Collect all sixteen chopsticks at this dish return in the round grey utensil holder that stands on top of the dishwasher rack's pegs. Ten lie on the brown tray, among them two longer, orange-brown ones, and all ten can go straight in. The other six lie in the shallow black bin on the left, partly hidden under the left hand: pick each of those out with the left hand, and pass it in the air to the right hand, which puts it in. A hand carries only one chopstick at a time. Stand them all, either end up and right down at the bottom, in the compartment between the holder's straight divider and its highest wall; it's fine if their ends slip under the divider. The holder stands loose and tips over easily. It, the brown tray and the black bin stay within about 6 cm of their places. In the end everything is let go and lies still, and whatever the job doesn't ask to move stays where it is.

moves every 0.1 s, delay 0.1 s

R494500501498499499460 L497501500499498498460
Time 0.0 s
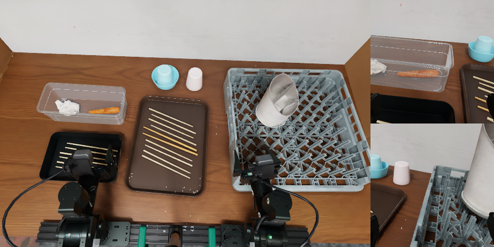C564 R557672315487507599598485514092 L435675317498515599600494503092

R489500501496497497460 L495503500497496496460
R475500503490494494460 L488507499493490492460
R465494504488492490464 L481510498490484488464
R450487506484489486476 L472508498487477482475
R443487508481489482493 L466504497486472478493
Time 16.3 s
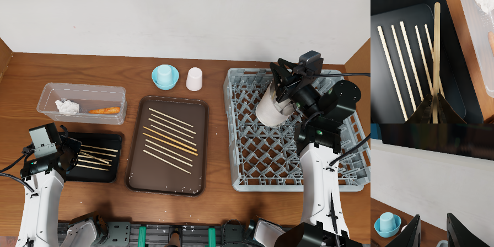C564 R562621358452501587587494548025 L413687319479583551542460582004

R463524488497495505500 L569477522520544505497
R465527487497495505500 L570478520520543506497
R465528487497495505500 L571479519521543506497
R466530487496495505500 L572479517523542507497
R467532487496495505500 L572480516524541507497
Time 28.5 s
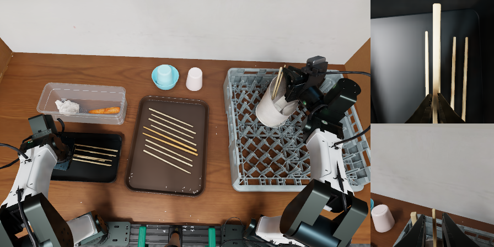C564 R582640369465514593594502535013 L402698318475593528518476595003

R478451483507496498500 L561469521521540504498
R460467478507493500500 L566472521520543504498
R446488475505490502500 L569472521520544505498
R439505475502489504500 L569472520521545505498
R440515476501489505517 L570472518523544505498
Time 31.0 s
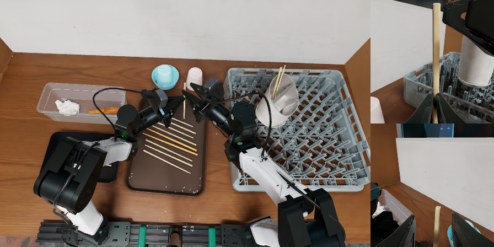C564 R505643351426495567567500574029 L505660353586490550550494413003

R497493504 L506486494507504500498
R498494504 L505487495506503500497
R497495504 L503492496504502500498
R498497503 L501493497
R499500502 L500494498
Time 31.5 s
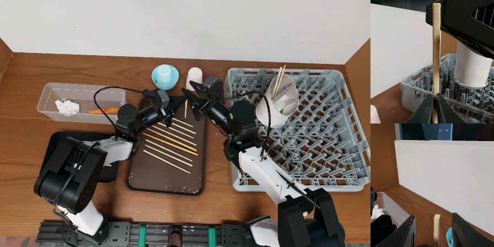C564 R505641352427494568568500573029 L507658352588488547547498412003

L499495499
L499495500
L499495500
L499495500
L499496500
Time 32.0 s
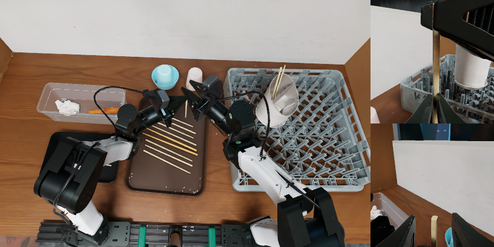C564 R505641353428494569569500572029 L507658351588488546546499411003

L499498500
hold
hold
hold
R500500500500499500470
R500500500500499501470
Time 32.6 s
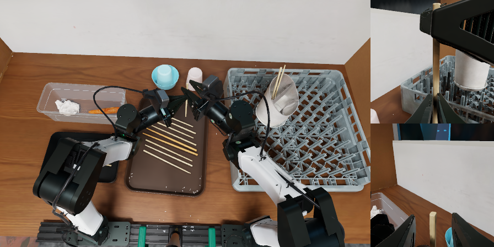C564 R505641353428494569569500572019 L507657351588487546546499411003

R500500500500499500491
hold
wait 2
L500500500500500500514
L500500500500500500513
L500500500499500500509
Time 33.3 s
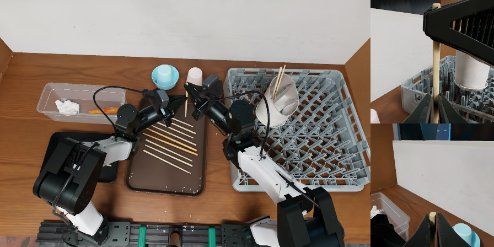C564 R504642353428494569569500572005 L507657351588487546547499412011

hold
hold
hold
R502496499500501501496 L495502497
R504494500 L490503495
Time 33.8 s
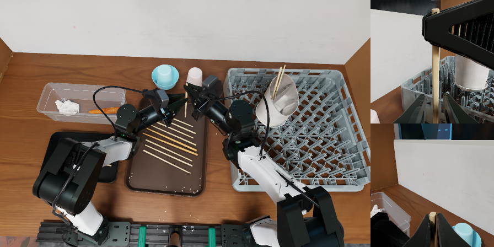C564 R504642353427494568569500573005 L507656351588487546547500411015

R510487500500503500496 L476507487497499500500
R515480501500504499496 L462514481494497501500
R525466501501506499496 L451519481483489501500
R531454500503507500496 L448521482474483500500
R536445499504508499496 L446520484469477499500
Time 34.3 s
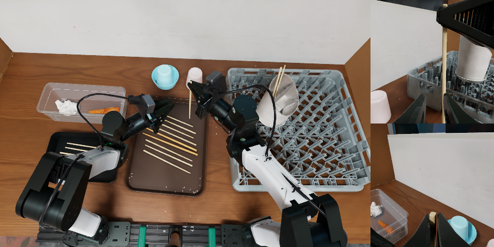C564 R509639354430500571571504570005 L495659346585494553552491415015

R539443499504508499496 L442520489469473499500
R541441499504509498496 L439521491469470499500
R541442499503509498496 L438523493469468498500
R541442498503509497496 L438525492470467498500
R541442498504509497496 L437526493470466497500
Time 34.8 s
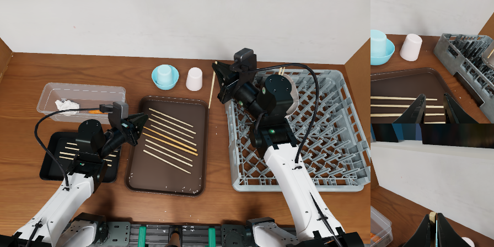C564 R525620357440504580580505560005 L472666338562525574576458450015

R542443498504508496496 L437523494472465497500
R542445499503508496496 L437517496475464497500
R544452504503508495496 L437515496476463497500
R545462510501508495496 L436518494476462497500
R549474517499507496496 L436519493477461497500
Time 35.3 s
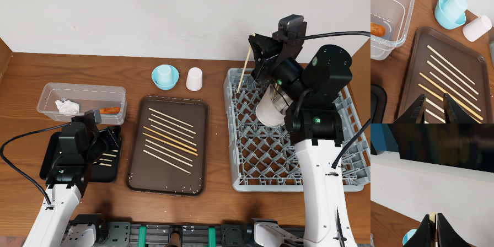C564 R543597358451505587587503549005 L448677332529558576584447509015

R550478520499507496496 L436522492477460496500
R551485522499505496496 L436526491477459496500
R550490523499504496496 L436527489478459497500
R546496522499503496496 L437528487479458497500
R541501521499503496496 L437528486479457497500
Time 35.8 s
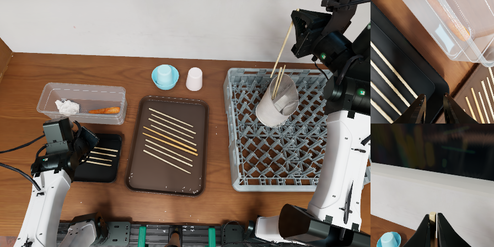C564 R566589367462509592592502538005 L425686328497580560562454563015

R532503517500502497496 L441534484477459497500
R527503514500501497496 L445539482476460497500
R519503510 L462546482476471497500
R514502507 L477550482477481496500
R508503503 L489541485481490497500
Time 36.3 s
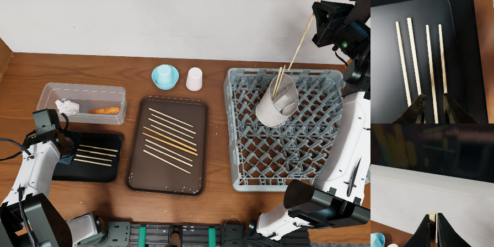C564 R578589374465510593594501535005 L406700322482594527523477594015

R505503501 L494531488486494497500
R503503500 L495517492492497499500
R503503500 L495510494494498500500
R503503501 L495507495495498501500
R504503501 L496507495495498501500
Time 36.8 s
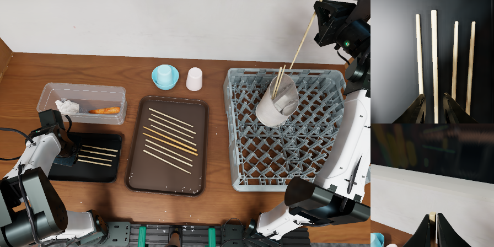C564 R579589374464510593593500536005 L405708320484597516518487598015

R503503501 L496508494495498501500
R503503501 L496508494495498501500
R501502501 L497506495496499501500
R501502500 L498503497
L498501499
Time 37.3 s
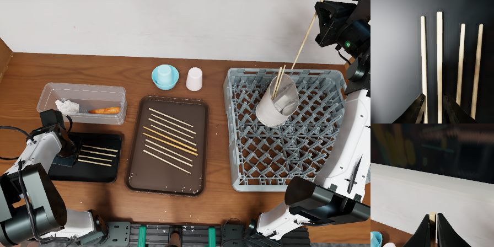C564 R580589374464511593593499536005 L404709319483598512517491598015

hold
hold
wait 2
R500506500 L501504499499500499500
R500510500 L502507498498499498500
R500524500 L503513496495499497500
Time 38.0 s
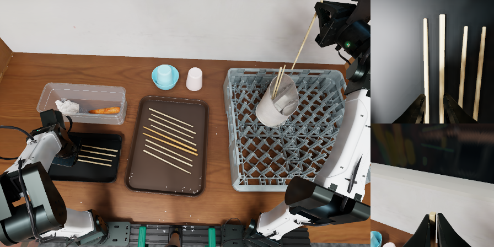C564 R580590375464511593593500536005 L404710319483598511516492598015

R498529496 L504516494494499497500
R496537491 L504516494494500497500
R495543489 L504514494495500497500
R496547488 L504512495496500498500
R498549488 L503510496497500498500
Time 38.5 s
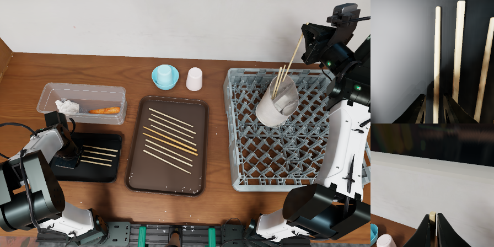C564 R581609376464511593593500536005 L405716317486599503515500599015

R501547487 L503506497
R502544486 L503505497
R501539485 L503505497
R500536485 L503505497
R499529487 L503505497
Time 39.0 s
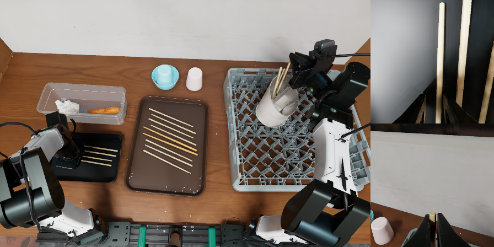C564 R583631373465512593594501535005 L405717316487599501515501599015

R499524488 L503505497
R498515490 L503504497
R498511491 L503504497
R497504493502500499514 L503504497498500499485
R497501494502500499508 L503504497498500499485
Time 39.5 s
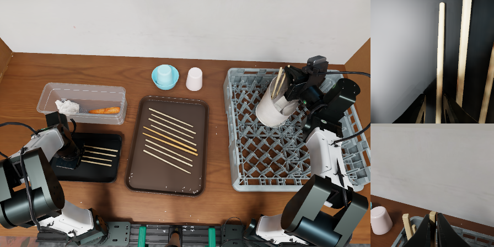C564 R583641371465512593594501535006 L405717316487599501515501599010

R497497495 L502498497500500500500
R497495495 L501493499503501501500
R497492495 L499476504509501504500
R498489494 L497459509515500506497
R498480492 L499435518525503510497
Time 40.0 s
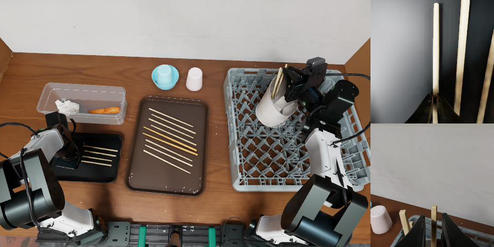C564 R583642371465512593594501535013 L405715317486599504515498599004

R499470491 L503424523531507511497
R498452489504500498500 L524435521529519509497
R496438487507499497500 L546452520525531506497
R476446481509496497500 L561468518521540505497
R458462476509493498500 L566471517520543504497
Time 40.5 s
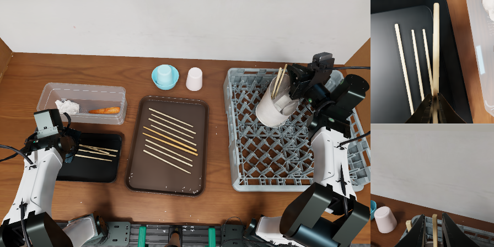C564 R583635368465514593594503535013 L410691326479588543533465588004

R445483474506491501500 L567471516521544505497
R437500474504489503500 L569470516522544506497
R439509475502490504517 L570471515523544507497
R442511475502491505517 L570472514524543507497
R443511475503491505509 L570473512526542507497
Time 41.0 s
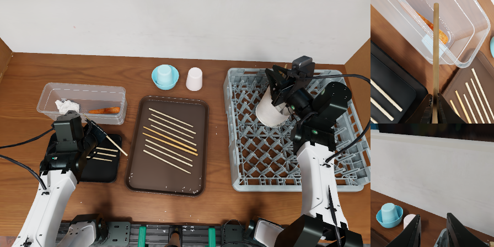C564 R561630359451506587587499549025 L436680335504569572573448545004

R445512475502491505500 L571474510527541507497
R447516475501491506500 L572475508528540507497
R448516476502492506500 L571476507529539508497
R448517476502492506500 L571482505529537508497
R449518477501492506500 L570485504529536508497
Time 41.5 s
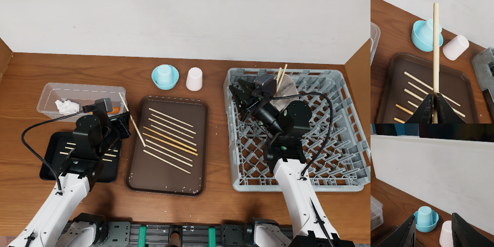C564 R536636349436499577577499564029 L462668344539537584584448484004

R452516482501494505500 L570486503530535507497
R454513488501495505500 L569486502532534507497
R461510501500498504500 L568487500532533507497
R468512512497501503500 L567485501533532506497
R476509518496503502500 L560478501532529504497
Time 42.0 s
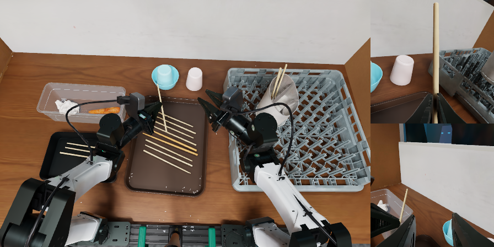C564 R515641343425493566566498575029 L489664350570505571569470434004

R480496520500504502500 L553476500530525504497
R483486521503504503500 L539480495523519503497
R484485520503504503500 L529481493519515502497
R487488516502504502500 L518483492513510502497
R490489512502503502500 L512485492510507502497
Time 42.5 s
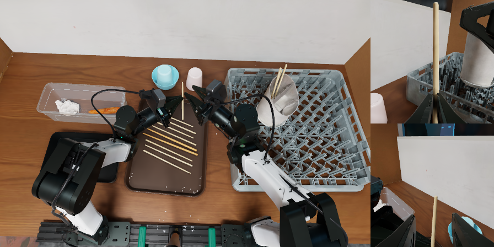C564 R506644350426496567567501574029 L504660353585490552551492415004

R495489508502503502500 L509485492508505501497
R497491505502503502500 L507486493507504501497
R498491503502502502500 L507486494506504500497
R498490502502502502500 L507486494506504500497
R498490502502502502500 L505488495505503500497
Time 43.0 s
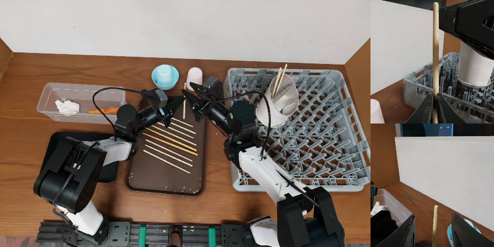C564 R505644352426496568568501574029 L506659353587489549548495413004

R498490502502502502500 L503491496504502500497
R499492502 L501492497503501500497
R500495501 L500493498
R500498501 L500493498
L499493499
